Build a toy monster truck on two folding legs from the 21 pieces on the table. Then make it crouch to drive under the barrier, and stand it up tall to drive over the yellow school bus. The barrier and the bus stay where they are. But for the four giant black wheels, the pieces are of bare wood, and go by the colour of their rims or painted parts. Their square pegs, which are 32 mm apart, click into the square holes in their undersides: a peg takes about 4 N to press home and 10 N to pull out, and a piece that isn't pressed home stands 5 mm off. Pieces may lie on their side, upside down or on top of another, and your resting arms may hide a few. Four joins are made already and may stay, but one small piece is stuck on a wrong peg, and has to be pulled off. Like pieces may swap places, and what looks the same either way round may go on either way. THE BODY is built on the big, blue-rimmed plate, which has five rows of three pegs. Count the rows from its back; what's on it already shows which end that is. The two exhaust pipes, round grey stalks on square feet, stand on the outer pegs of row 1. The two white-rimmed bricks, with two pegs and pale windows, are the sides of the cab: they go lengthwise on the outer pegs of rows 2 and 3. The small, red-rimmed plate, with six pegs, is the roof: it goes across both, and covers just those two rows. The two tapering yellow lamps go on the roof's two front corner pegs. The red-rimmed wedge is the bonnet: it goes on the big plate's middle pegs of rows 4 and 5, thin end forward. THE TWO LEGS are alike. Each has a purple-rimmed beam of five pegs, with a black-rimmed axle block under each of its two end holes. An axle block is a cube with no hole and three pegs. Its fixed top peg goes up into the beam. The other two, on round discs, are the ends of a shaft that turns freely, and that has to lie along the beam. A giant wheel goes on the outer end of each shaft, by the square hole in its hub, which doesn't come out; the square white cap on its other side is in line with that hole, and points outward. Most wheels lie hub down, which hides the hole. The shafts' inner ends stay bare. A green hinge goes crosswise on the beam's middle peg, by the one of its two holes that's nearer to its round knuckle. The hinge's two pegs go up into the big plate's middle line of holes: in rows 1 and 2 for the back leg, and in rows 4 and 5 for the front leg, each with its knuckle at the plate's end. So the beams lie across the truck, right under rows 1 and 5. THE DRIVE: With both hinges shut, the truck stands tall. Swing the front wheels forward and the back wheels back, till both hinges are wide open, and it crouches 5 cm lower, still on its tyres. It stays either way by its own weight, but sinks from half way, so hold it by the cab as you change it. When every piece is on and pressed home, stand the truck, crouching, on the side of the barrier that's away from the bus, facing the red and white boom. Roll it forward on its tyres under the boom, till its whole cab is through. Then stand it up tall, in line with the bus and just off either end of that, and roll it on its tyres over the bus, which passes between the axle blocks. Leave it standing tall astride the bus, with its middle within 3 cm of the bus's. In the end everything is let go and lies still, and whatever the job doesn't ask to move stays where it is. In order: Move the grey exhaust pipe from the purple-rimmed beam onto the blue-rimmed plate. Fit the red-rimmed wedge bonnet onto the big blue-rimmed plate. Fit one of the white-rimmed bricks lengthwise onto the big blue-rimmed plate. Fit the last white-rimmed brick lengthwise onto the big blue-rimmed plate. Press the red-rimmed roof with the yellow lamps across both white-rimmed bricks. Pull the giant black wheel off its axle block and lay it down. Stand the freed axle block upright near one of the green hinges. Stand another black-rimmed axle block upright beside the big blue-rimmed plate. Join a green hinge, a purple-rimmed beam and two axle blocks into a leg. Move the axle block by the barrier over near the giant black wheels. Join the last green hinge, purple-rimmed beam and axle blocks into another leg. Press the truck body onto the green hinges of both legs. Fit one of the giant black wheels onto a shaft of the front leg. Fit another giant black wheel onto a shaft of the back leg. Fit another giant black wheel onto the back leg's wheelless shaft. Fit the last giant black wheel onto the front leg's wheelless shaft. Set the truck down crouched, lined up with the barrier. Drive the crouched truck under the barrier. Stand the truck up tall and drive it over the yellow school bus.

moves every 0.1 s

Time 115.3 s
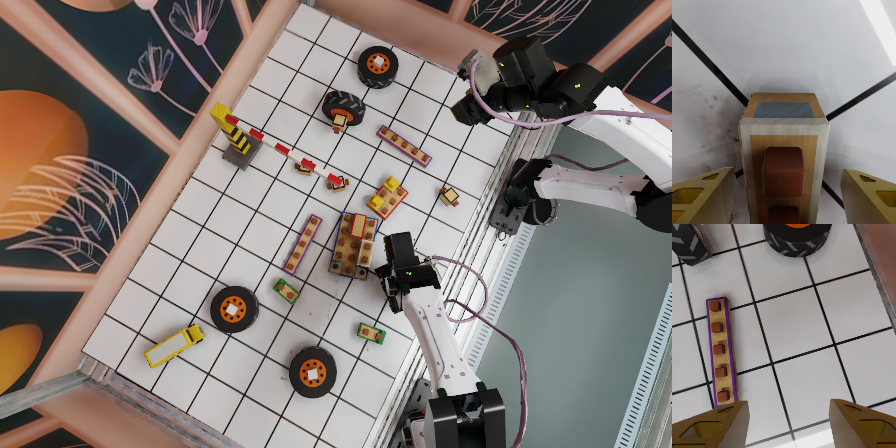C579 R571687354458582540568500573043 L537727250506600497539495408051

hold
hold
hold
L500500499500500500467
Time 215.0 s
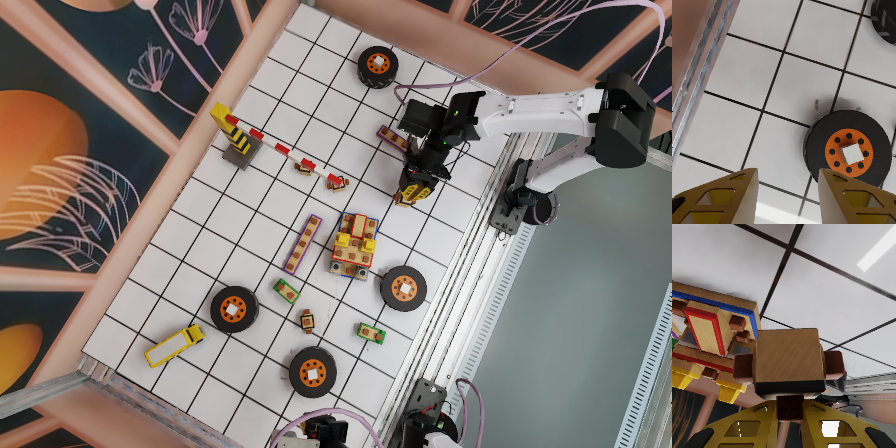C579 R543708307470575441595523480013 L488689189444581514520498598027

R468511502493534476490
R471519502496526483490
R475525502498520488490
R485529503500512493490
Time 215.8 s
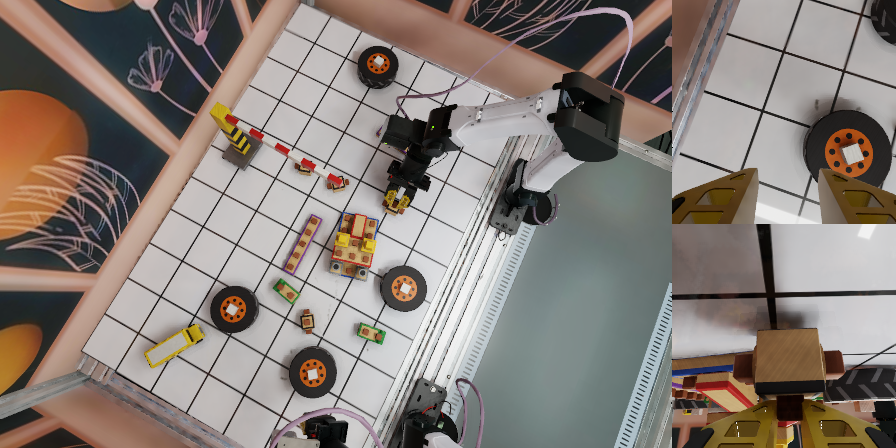C579 R537718305472576441590499456013 L488689189444581514520498598027

R499509503504501499490
R499509503504501499490
R500509503504501499490
R500509502504501499490
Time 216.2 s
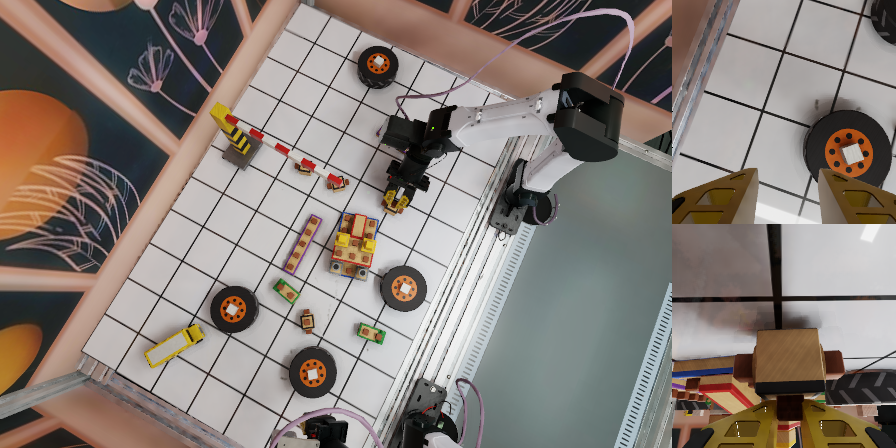C579 R537719305471577442589500455013 L488689189444581514520498598027

R500507502503501499490
R500504502
R500502501
hold
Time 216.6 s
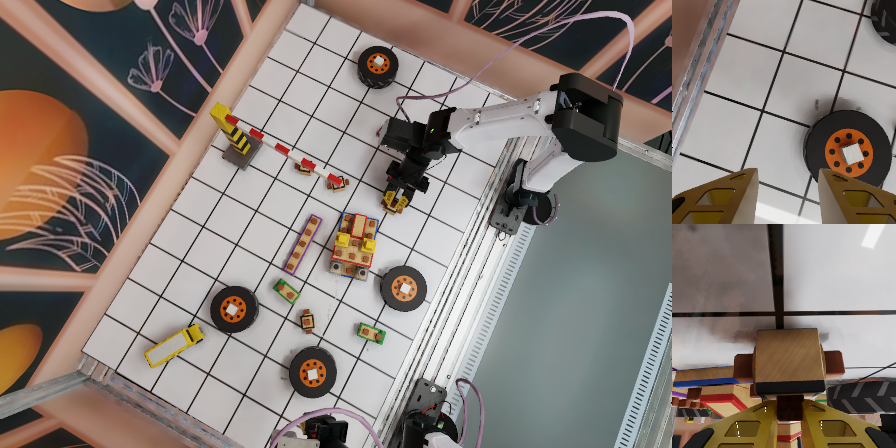C579 R537720306471578444589500455013 L488689189444581514520498598027

hold
hold
R501500501500500500516
R500500501500500500516
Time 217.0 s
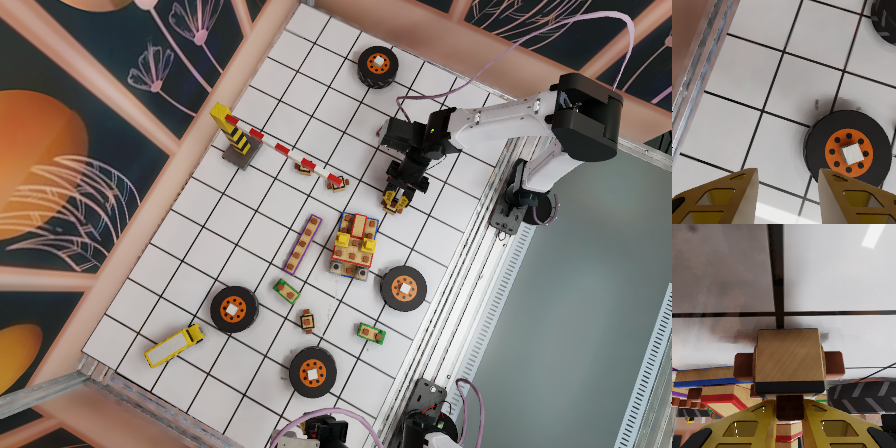C579 R537721306471578444589500455021 L488689189444581514520498598027

R500500501500500500514
hold
R514489508501497496524
R530479516501495492524
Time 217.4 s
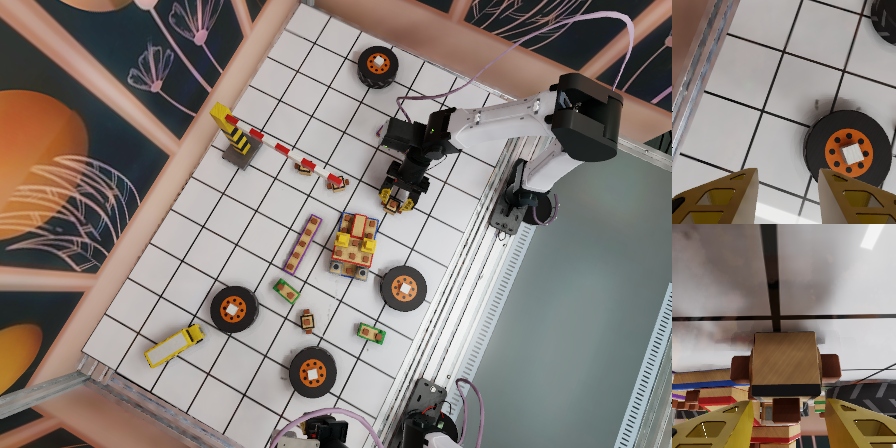C579 R537721306472578445589500455039 L488689189444581514520498598027

R525460514506487493513
R513441510512479497500
R492440480517469504500
R485451453520463507500
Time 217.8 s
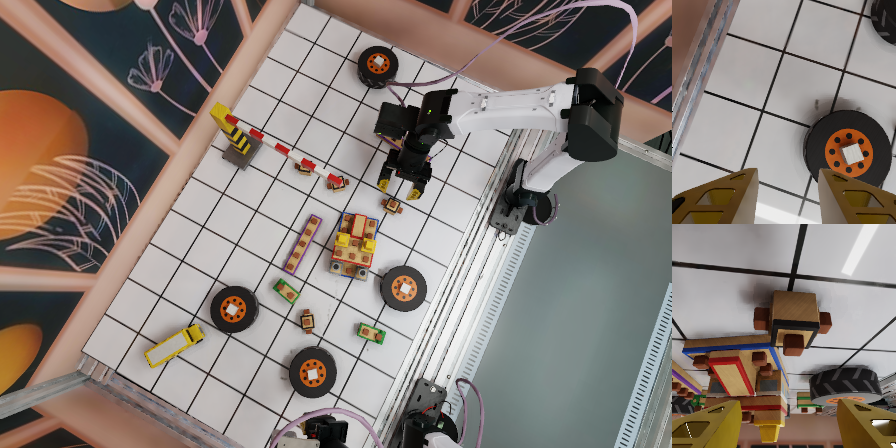C579 R536708306483585451596503473051 L488689189444581514520498598027

R489468431521459506500
R490478429521460506500
R489487434521461507500
R488490437522460508500
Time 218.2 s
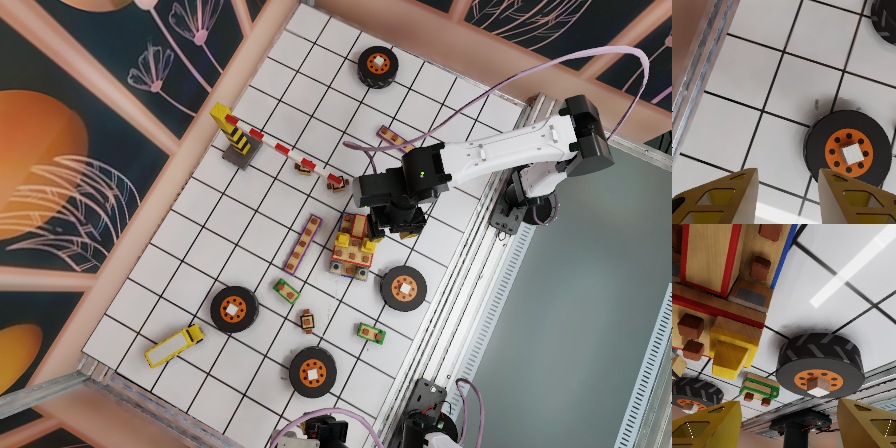C579 R530701278494592462597514519051 L488689189444581514520498598027

R487492437522458511500
R486493437522456512500
R490499439522454512500
R492504442522454512500
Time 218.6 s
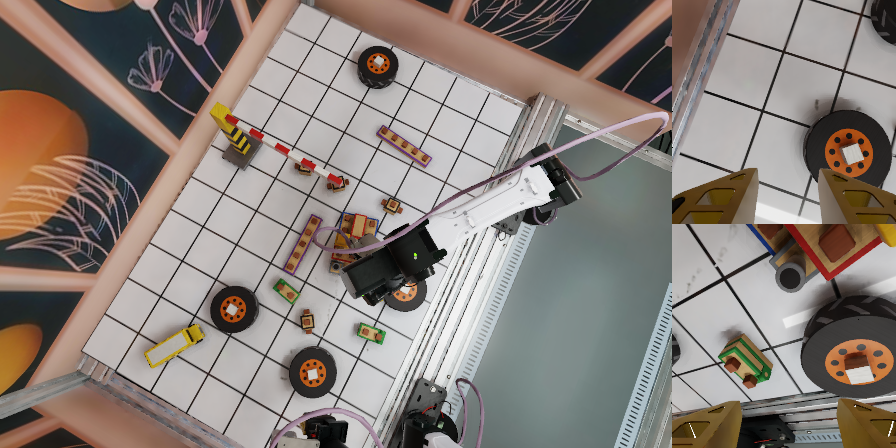C579 R525700250495597476576519562051 L488689189444581514520498598027

R499515445523455509500
R503523446523457506500
R507533458521465502500
R509539471519474498500
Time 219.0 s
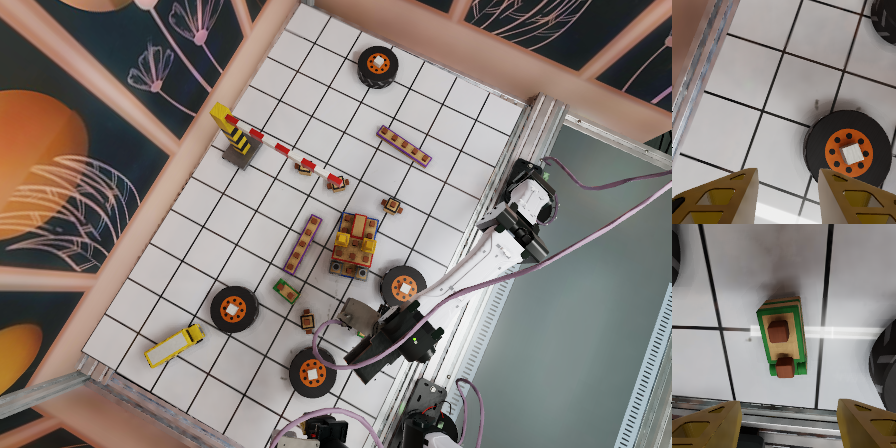C579 R526710226494599490543512589051 L488689189444581514520498598027

R508530493514485496500
R503519502509492496500
R500507508506496498500
R496501505503497500500
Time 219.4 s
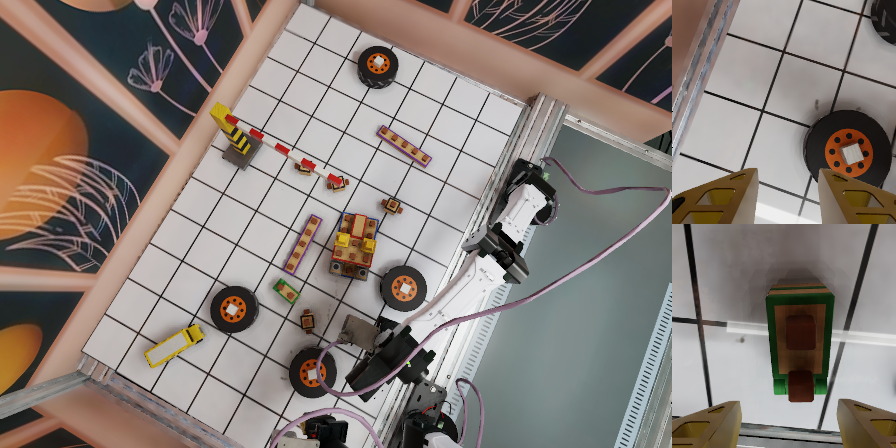C579 R528718223498600496536504593051 L488689189444581514520498598027

R497500506503498501500
R498500507503498500500
R498500508503498500500
R497500508503498500500
R498500508503498500500
R498500508503498500500
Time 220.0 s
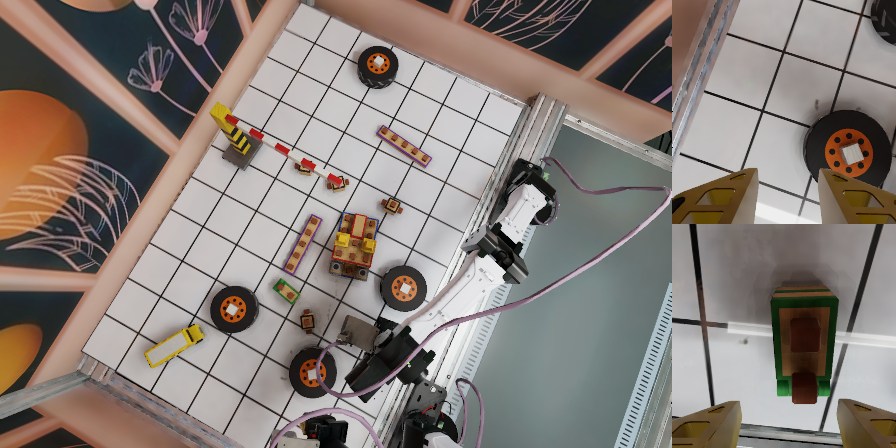C579 R527718222497600496535504594051 L488689189444581514520498598027

R499500507503498500500
R499500506
R499500504
R499500503
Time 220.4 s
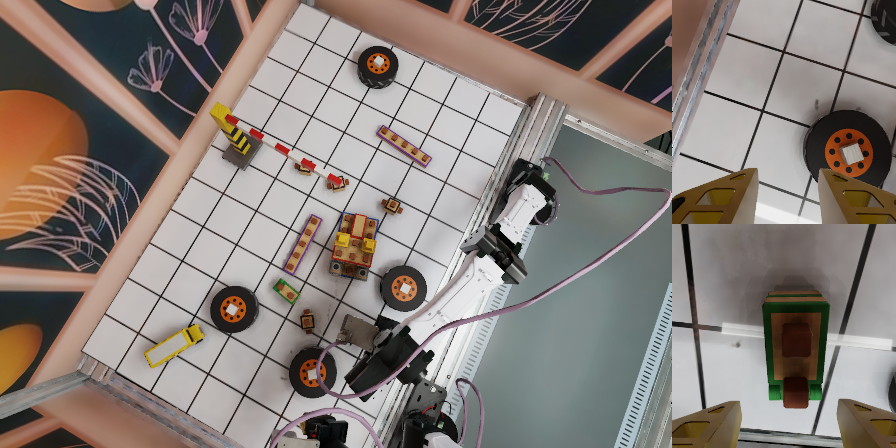C579 R527718224497600499534502594051 L488689189444581514520498598027

R499499502
hold
hold
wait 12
R496506499498501501500
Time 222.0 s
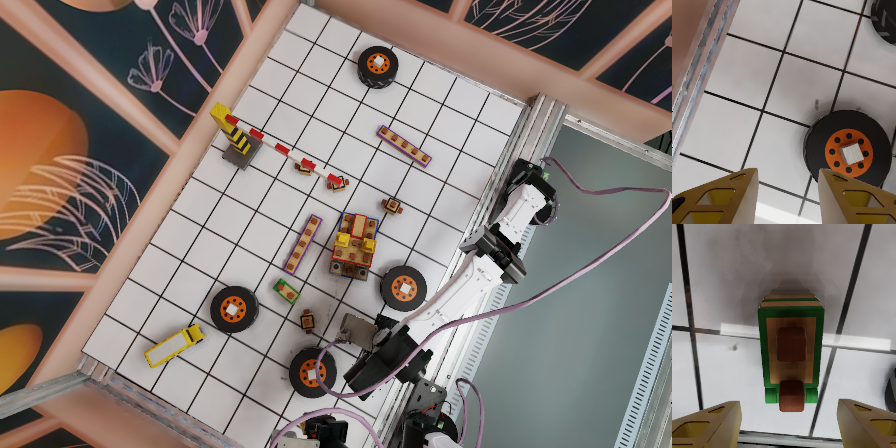C579 R527719224498600499534502594051 L488689189444581514520498598027

R492513498497501502500
R492517500498501501500
R490512498496501502500
R492507497496501503500
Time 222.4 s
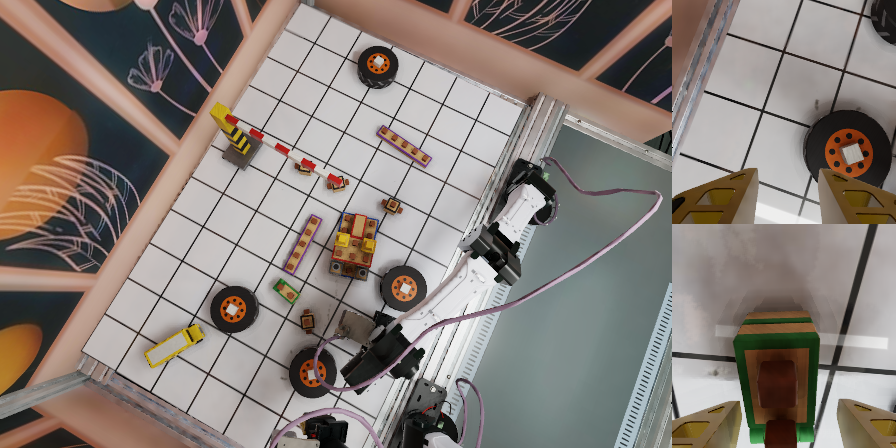C579 R526725226499600501535499594051 L488689189444581514520498598027

R497508498498500501500
R498501497497500502500
R496495494496500503500
R496495495496500503500
